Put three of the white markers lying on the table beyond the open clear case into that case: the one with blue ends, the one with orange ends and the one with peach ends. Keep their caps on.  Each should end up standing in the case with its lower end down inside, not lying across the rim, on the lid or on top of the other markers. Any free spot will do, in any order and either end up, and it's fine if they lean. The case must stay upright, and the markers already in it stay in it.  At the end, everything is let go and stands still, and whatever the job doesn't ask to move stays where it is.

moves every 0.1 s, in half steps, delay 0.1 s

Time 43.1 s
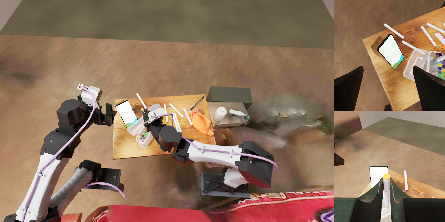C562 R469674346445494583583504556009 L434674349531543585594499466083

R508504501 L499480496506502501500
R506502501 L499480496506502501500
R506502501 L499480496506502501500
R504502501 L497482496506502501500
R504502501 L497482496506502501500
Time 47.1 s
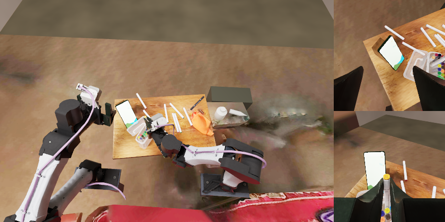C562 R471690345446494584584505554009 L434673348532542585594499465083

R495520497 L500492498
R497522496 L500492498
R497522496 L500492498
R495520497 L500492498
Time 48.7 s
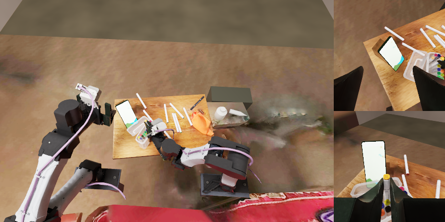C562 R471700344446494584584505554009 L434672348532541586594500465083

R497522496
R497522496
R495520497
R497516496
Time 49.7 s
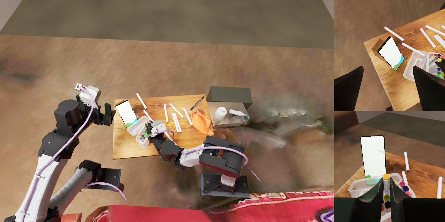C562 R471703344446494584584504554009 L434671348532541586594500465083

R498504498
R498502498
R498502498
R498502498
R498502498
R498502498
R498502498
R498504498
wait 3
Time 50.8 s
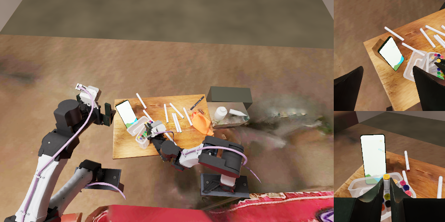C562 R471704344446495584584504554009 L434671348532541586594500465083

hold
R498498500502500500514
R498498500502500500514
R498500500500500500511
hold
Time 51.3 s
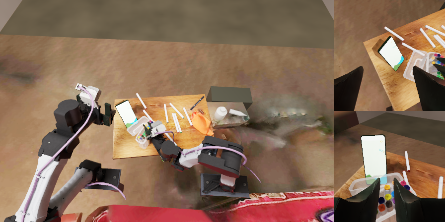C562 R471704344446494584584504554022 L434671348532541586594500465083

hold
hold
R492466503503500508500
R485432505507500517500
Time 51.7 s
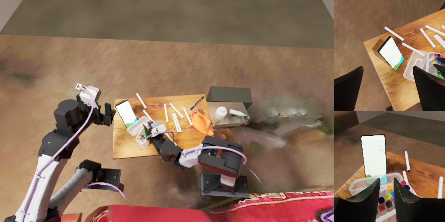C562 R471704344446494584584504554022 L434671348532541586594500465083

R493404516503500514500
R503382526497500509500
R524378544488498502500
R538386564480496502500
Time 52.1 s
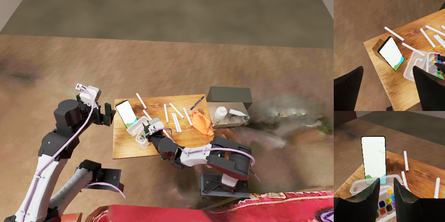C562 R471698346446503584584500554022 L434671348532541586594500465083

R546414573476494500500
R539432570476492502500
R521444549483490505500
R519456547482488503506
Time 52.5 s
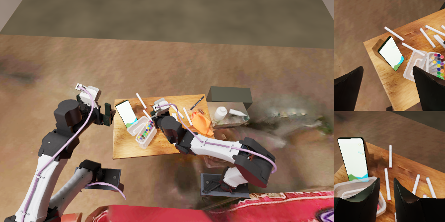C562 R481694358450523583586499552022 L434671348532541586594500465083

R526464552482488499506
R528460556484490501500
R527470558484490501500
R525488558481490495500
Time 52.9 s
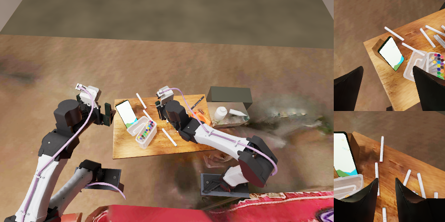C562 R487695365450535579585500553027 L434671348532541586594500465083

R525502557482490491500
R525516557480490489500
R525520558479488487500
R523514557484490489500
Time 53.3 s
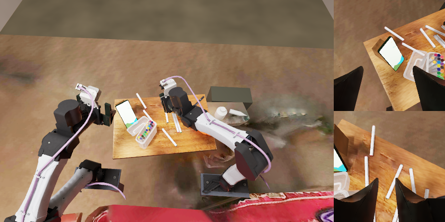C562 R493702375453553571584501554027 L434671348532541586594500465083

R522520555483490487500
R520528553481490485500
R517522550484490489500
R517530550481492487500
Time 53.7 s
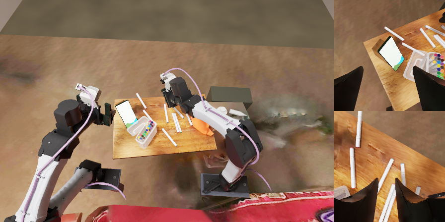C562 R497709381457566562583500556027 L434671348532541586594500465083

R517536550479492484500
R512524545486492488500
R512534543483492487500
R511536539481492485500
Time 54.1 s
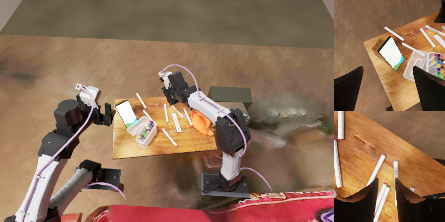C562 R500719386464578551581499559027 L434671348532541586594500465083

R507524537486494490500
R506528531486496488500
R505520528486496488500
R501520530488496490500
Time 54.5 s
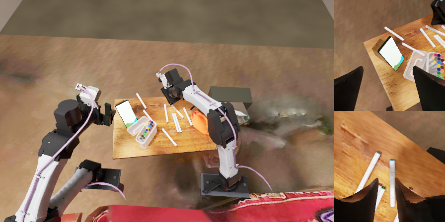C562 R501727388471587539579499561027 L434671348532541586594500465083

R505516526492498491500
R506512523493498493500
R506506519493498493500
R504504522493500493500
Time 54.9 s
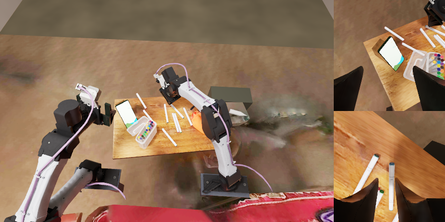C562 R501733389477592530578499563027 L434671348532541586594500465083

R506506519495500493500
R506508519495500493500
R507508517495500493500
R505504517497500494500
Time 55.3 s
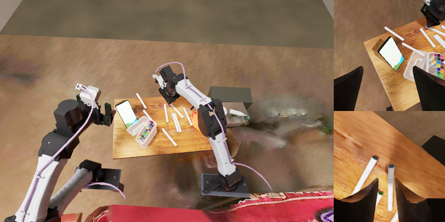C562 R501735390480595525577499563027 L434671348532541586594500465083

R505498515
R507492515
R507490515
R506490513
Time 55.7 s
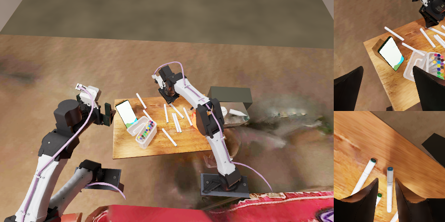C562 R501736390482596523577499564027 L434671348532541586594500465083

R508492513
R508494511
R508494511
R508494511
R508494511
R508494511
R506494509
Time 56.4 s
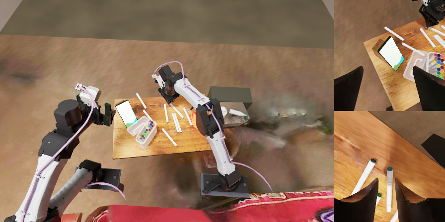C562 R500736391482595524577499564027 L434671348532541586594500465083

R505496507
R505498505
R507500505
R507500505
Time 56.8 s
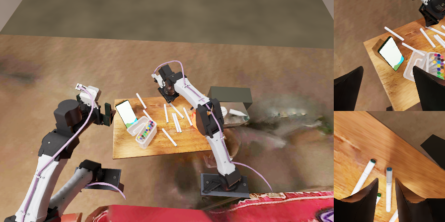C562 R500735391482595524577498564027 L434671348532541586594500465083

R505500505
R505500503
R507500503
R507498503
R507498503
R507500503
R507500503
R507500503
R507500503
R507500503
R505506503496500499506
R505512503493500497506
R501516504493500495500
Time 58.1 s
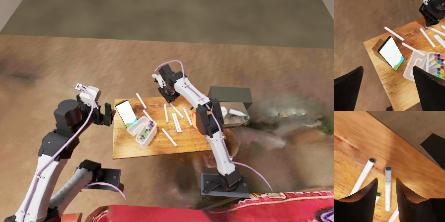C562 R501736391483596523577498564031 L434671348532541586594500465083

R498518502493500495500
R496512503
R497510505498500498500
R496510503496500499500
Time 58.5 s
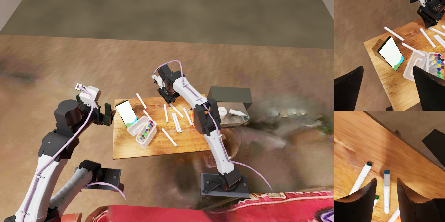C562 R501739392485597519577499564032 L434671348532541586594500465083

R496514503493500497500
R496520501493500497500
R496520501493500497500
R496516501493500497500
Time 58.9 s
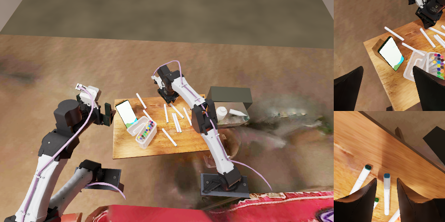C562 R501742391488598515577500564032 L434671348532541586594500465083

R496514501
R496514499498500498500
R500500500500500500500
hold
